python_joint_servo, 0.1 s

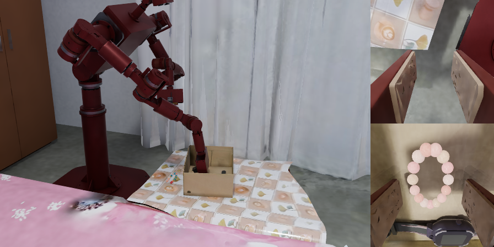R joints 4 99 2 -24 -123 -46 30, 501 -183 29, 17 6 -98, -24 97 2, 49. L joints 19 75 -9 -124 -22 97 -18, 193 151 211, 12 -23 -97, -94 -33 -4, 27. Camera 959 -1740 905, -32 88 -34, 94 34 0
right.servo_j([0.064, 1.733, 0.027, -0.413, -2.145, -0.811, 0.528])
right.gripper.move(0.049)
left.servo_j([0.332, 1.313, -0.156, -2.158, -0.380, 1.698, -0.320])
left.gripper.move(0.027)

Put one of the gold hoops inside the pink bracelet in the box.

right.servo_j([0.064, 1.730, 0.023, -0.418, -2.150, -0.810, 0.533])
right.gripper.move(0.053)
left.gripper.move(0.026)
